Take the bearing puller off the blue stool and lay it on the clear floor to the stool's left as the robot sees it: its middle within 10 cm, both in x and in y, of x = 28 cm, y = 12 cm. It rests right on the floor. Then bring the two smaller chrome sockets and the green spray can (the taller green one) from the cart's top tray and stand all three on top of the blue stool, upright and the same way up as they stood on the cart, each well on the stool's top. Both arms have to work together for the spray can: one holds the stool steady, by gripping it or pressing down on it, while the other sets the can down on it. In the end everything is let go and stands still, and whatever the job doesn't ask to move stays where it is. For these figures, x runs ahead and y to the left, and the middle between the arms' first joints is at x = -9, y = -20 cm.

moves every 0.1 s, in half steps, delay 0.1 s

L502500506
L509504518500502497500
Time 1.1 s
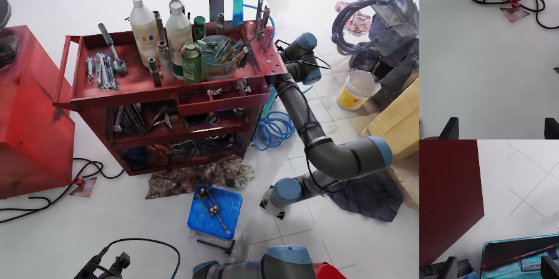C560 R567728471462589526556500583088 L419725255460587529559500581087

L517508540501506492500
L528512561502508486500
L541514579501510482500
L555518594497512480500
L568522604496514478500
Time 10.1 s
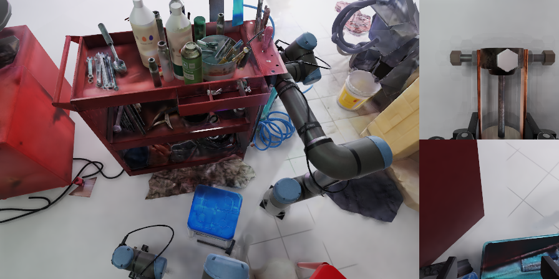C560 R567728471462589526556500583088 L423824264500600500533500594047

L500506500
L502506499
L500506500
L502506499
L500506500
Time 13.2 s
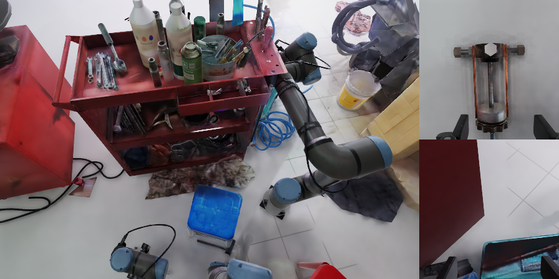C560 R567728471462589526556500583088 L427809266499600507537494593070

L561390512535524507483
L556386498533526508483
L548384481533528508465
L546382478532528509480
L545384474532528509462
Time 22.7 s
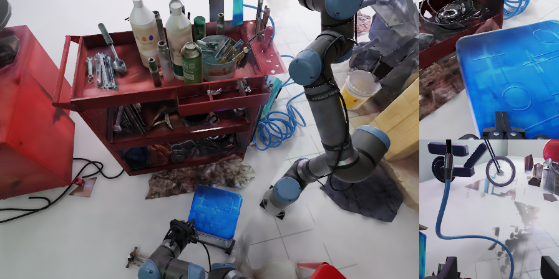C560 R572611463492536593600506506088 L484765301537568563586500449000

R494478495
R497496500
hold
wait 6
R472510496496496498500
R404538484488484497500
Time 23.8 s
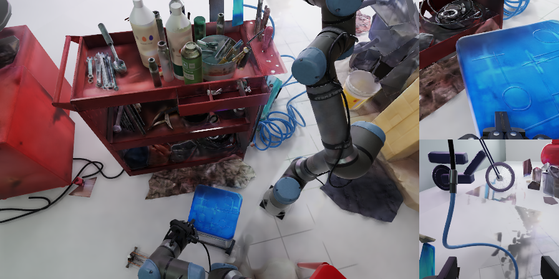C560 R570607462492534594599509505088 L484765301537568563586500449000

R323572460477472492500
R271596426469462488500
R266602397468462481500
R306586390476466481500
R374558417485478486500
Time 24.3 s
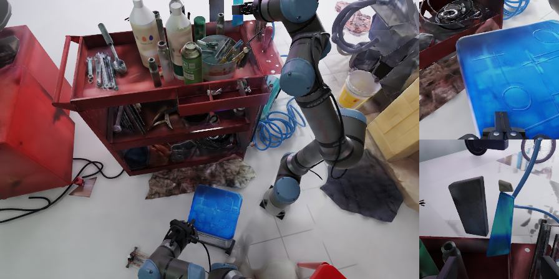C560 R528624447475553581596503528088 L484765301537568563586500449000

R446526461494490495500
R487506490
hold
hold
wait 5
R497506510500500500486
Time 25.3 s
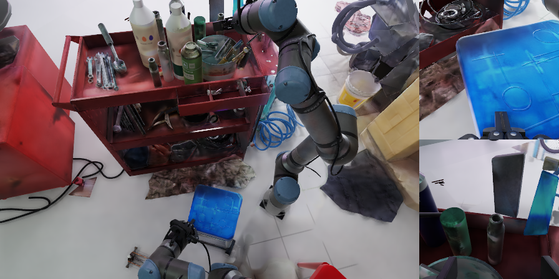C560 R517630440472558577594501534088 L484765301537568563586500449000

R493512520500500500486
R490518527500500500487
R493514520
R494514519500500500487
R494514522500500500487
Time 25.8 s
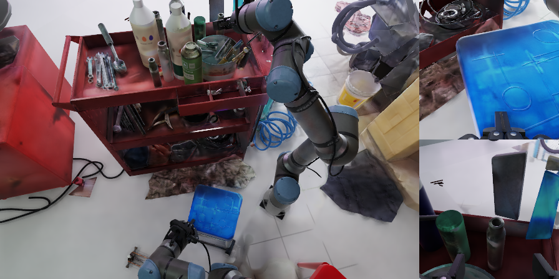C560 R515632444472558577594501534074 L484765301537568563586500449000

R490518527500500500487
R491514522
R491516522499500498494
R492516523499500498494
R492520526500500500494
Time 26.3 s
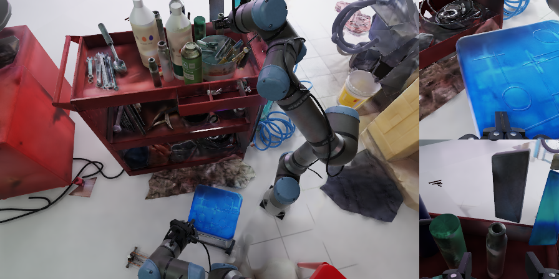C560 R514635449472558577594501534058 L484765301537568563586500449000

R493516520
R493518520
R494516522
R490520527
R493516520
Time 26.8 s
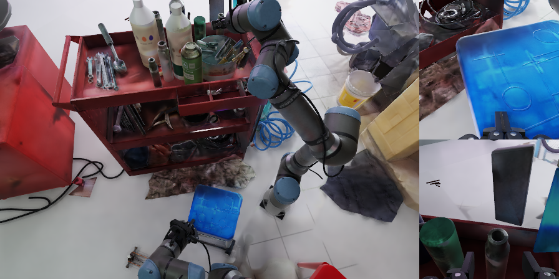C560 R512639454471557577594501534055 L484765301537568563586500449000

R493516520
R491518522
R490520527
R493518520
R497510512499500498460
